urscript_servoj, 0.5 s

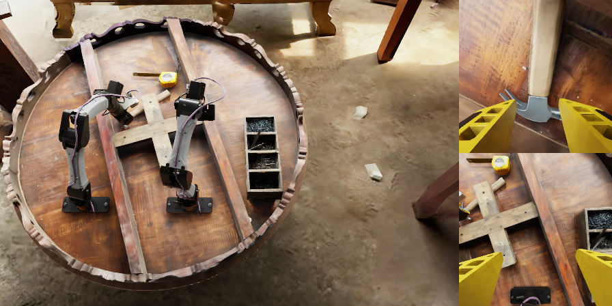R joints -12 78 98 -82 -6 -11, 283 -264 314, 47 2 -88, 2 -100 -1, 94. L joints -14 121 88 -42 3 30, 438 107 39, 23 -11 -97, -69 -71 -9, 54. Camera -576 -398 1670, 45 0 -89, 0 -100 0
servoj([-0.2039, 1.3662, 1.7079, -1.4352, -0.1132, -0.1904]) # right
rq_move(0) # right
servoj([-0.2481, 2.1145, 1.5351, -0.7398, 0.0482, 0.5298]) # left
rq_move(110) # left

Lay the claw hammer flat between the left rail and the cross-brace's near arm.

servoj([-0.2368, 2.0341, 1.4720, -0.6084, 0.2018, 0.6405]) # left
rq_move(108) # left
